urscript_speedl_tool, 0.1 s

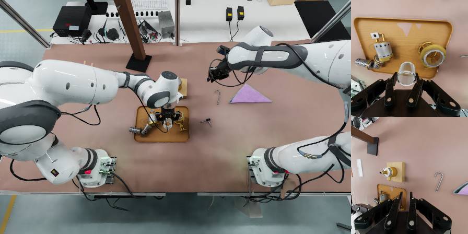R 205 711 504, -40 91 -1, 91 40 1, 23. L -58 822 267, -6 95 -31, 99 8 6, 57. Camera 935, -1 94 35, 100 1 0

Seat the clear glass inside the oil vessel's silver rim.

speedl(in_tool([0.000, 0.000, 0.000, 0.00, 0.00, 0.00]), a=5) # right
rq_move(190) # right
speedl(in_tool([0.076, -0.030, -0.126, 0.29, -0.16, -0.61]), a=5) # left
rq_move(206) # left
